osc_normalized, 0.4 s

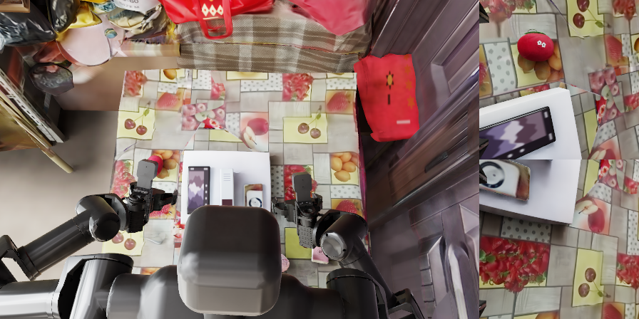R 325 -170 157, 56 10 -82, 18 -98 0, 107. L 328 247 151, 55 -9 -83, -16 -99 0, 107. Camera 24 -21 1380, 32 2 -95, 7 -100 0

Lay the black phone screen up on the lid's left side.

[0.000, 0.000, 0.000, 0.000, 0.000, 0.000, -1.00, -0.021, 0.066, 0.029, -0.010, -0.011, -0.019, -1.00]
